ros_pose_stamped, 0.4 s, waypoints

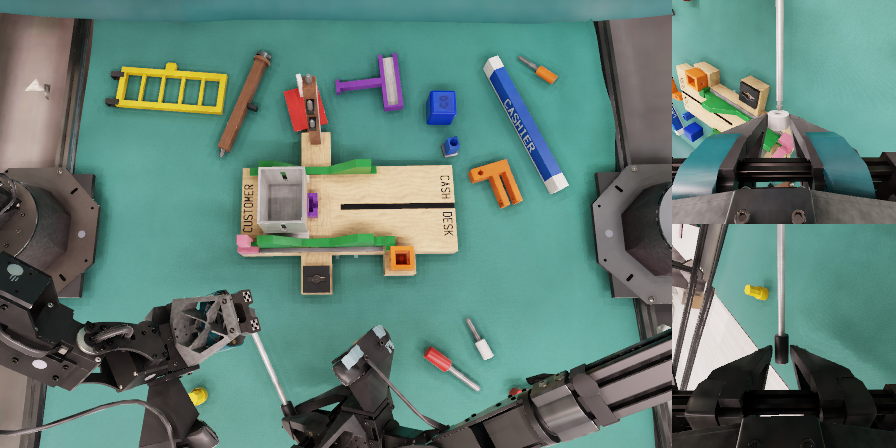R -245 63 63, 4 78 -62, 43 -58 -69, 14. L -125 131 101, 14 -46 -88, -26 84 -48, 20. Camera -130 10 673, 22 0 -98, 0 -100 0
right_pose: {position: {x: -0.2452, y: 0.0625, z: 0.0631}, orientation: {x: -0.881, y: -0.191, z: -0.114, w: 0.419}}
right_gripper: {position: 0.0144}
left_pose: {position: {x: -0.1248, y: 0.1307, z: 0.1012}, orientation: {x: -0.146, y: 0.957, z: -0.247, w: 0.036}}
left_gripper: {position: 0.0201}

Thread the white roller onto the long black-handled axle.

right_pose: {position: {x: -0.2424, y: 0.0646, z: 0.0638}, orientation: {x: -0.880, y: -0.186, z: -0.124, w: 0.418}}
right_gripper: {position: 0.0000}
left_pose: {position: {x: -0.1304, y: 0.1293, z: 0.0982}, orientation: {x: -0.146, y: 0.957, z: -0.247, w: 0.038}}
left_gripper: {position: 0.0000}
